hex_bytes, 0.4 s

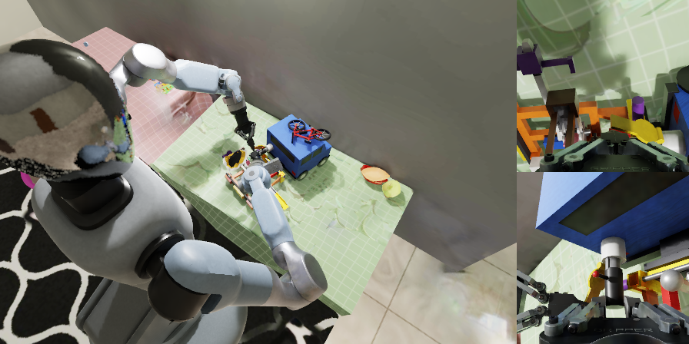R 3 1025 754, 2 60 80, 41 72 -56, 19. L -19 1026 779, 32 81 -48, 85 -3 52, 0. Camera 1122, 0 84 55, 100 0 0

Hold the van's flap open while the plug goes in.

84880482A800800800FFF800800800800800800FFF
